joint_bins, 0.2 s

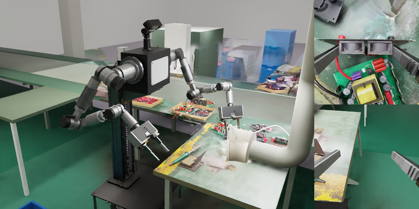R joints 65 -69 -68 -138 29 64 2, 402 -408 167, 79 -1 -61, -1 -100 1, 92. L joints -110 -82 116 -96 -23 90 17, 584 274 42, 25 -27 -93, -73 -68 0, 83. Torso joints 621. Base. Camera 945 -1447 851, -45 82 -34, 88 48 0

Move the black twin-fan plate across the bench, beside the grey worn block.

128 128 128 128 128 128 128 255 123 128 128 121 125 140 125 115 128 128 128 128
